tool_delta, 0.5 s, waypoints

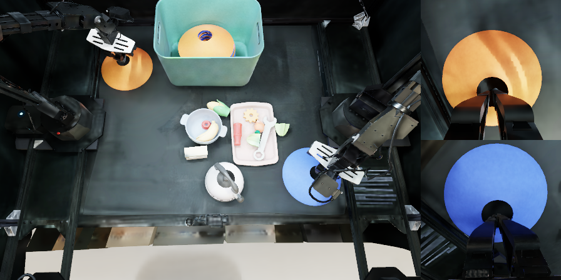R 342 764 143, -8 99 -10, -79 0 61, 0. L -306 759 541, 4 99 11, 95 0 -31, 0. Camera 814, 1 95 31, 100 -1 0

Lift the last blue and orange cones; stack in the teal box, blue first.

R503500516500499500540 L505501511500500500540
